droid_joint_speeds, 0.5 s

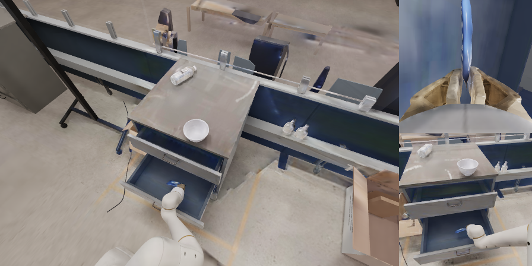R joints -10 58 50 99 -119 36 4, 643 -24 -403, 64 21 -74, 69 25 68, 5. Camera 391 -336 814, 46 32 -83, 57 -82 0

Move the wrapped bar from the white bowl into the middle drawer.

[0.04, 0.22, -0.04, -0.20, -0.10, -0.02, -0.05, 1.00]
